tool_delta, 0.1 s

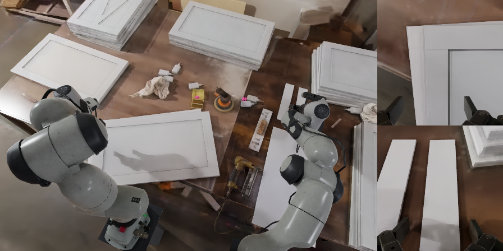R 677 1196 747, 20 82 53, 94 0 -35, 88. L -493 1076 537, 0 100 0, 99 0 10, 88. Camera 1203, 0 88 47, 100 0 0

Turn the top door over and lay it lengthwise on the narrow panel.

R503501497500500500500 L500500500
